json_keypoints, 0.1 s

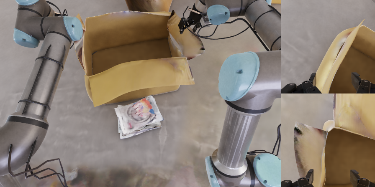R 726 -364 406, 21 22 -95, -3 97 22, 73. L 793 252 536, 36 1 -93, 41 -90 15, 72. Camera 20 -1 1162, 49 -3 -87, -26 -96 -11
{"right": {"points": [701.0, -390.9, 520.0, 727.6, -409.4, 395.4, 724.4, -318.6, 416.0]}, "left": {"points": [749.3, 250.5, 647.4, 811.8, 210.1, 542.5, 774.1, 293.4, 528.7]}}

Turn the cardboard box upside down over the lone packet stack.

{"right": {"points": [722.0, -408.8, 517.9, 750.2, -422.5, 393.2, 745.2, -333.1, 416.6]}, "left": {"points": [761.3, 243.7, 642.6, 819.6, 205.0, 535.9, 790.4, 286.1, 525.8]}}
